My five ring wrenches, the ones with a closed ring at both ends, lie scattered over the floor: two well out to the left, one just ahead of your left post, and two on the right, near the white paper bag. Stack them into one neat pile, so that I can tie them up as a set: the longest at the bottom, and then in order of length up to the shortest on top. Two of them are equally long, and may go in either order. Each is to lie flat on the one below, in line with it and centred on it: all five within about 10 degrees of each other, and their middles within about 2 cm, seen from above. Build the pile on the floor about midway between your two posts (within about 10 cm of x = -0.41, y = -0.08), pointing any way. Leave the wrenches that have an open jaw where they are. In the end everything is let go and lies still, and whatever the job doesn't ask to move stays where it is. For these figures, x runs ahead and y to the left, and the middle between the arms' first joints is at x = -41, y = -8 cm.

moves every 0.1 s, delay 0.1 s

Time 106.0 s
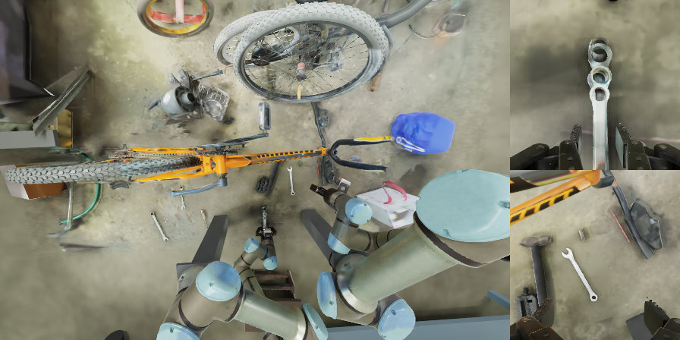C599 R588719194499600500591501458088 L527799114499597525600500502048

L501470499500500500539
L501454493500500500527
L501449488500500500515
L500445484
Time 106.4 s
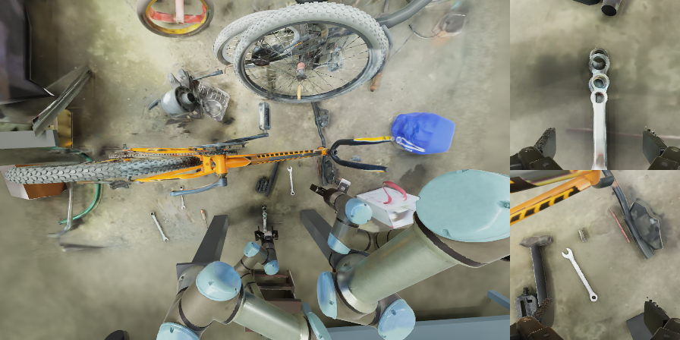C599 R588719194499600500591501458088 L526785112499597525600501501088

L500445485
L499445485
L500445485
L500465490
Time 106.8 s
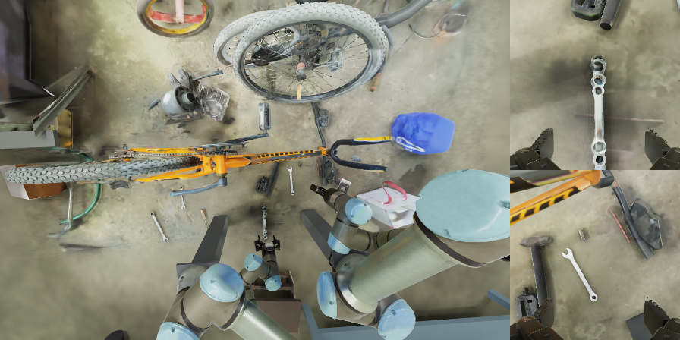C599 R588719194499600500591501458088 L526765107499597525600501501088

L500485495
hold
hold
hold
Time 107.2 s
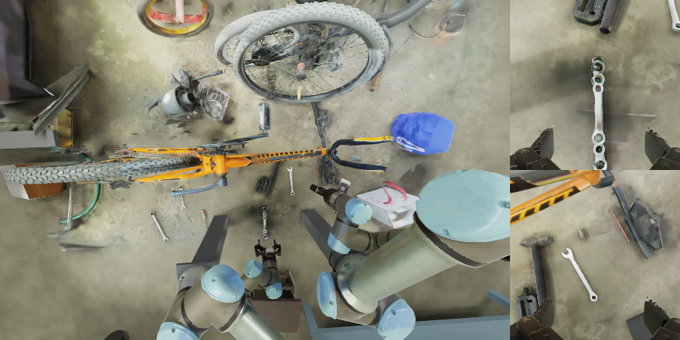C599 R588719194499600500591501458088 L526762106499597525600500501088

hold
hold
hold
hold
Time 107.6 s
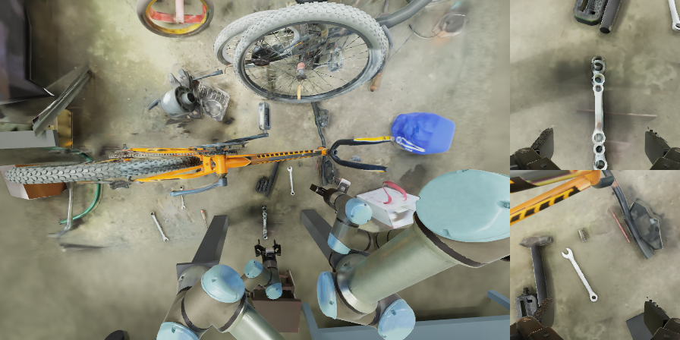C599 R588719194499600500591501458088 L526762106499597525600500501088

hold
hold
hold
hold
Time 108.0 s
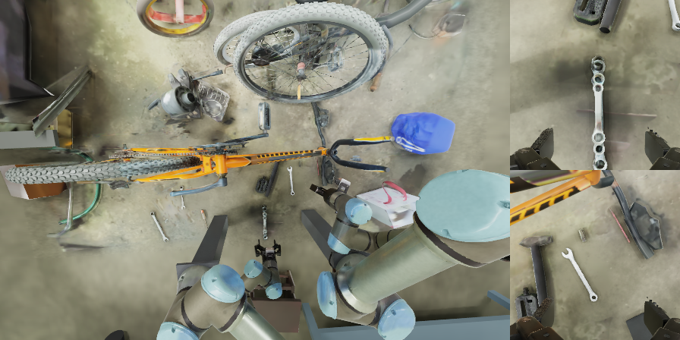C599 R588719194499600500591501458088 L526762106499597525600500501088

hold
hold
hold
hold
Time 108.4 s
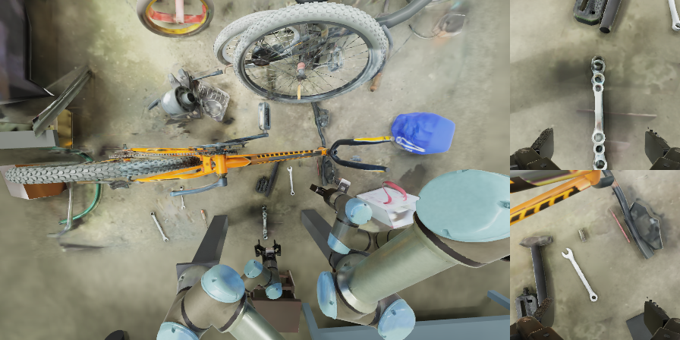C599 R588719194499600500591501458088 L526762106499597525600500501088

done
